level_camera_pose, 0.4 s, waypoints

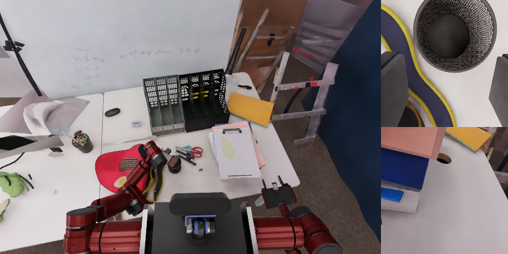R 462 1150 385, -3 35 94, 94 -30 14, 78. L -124 1133 503, 21 96 18, 82 -7 -57, 46. Camera 1311, 1 84 54, 100 -1 0
R615787346497535594594470514078 L469783376521596518582493443046

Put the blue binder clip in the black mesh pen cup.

L500796378539590520553496415046
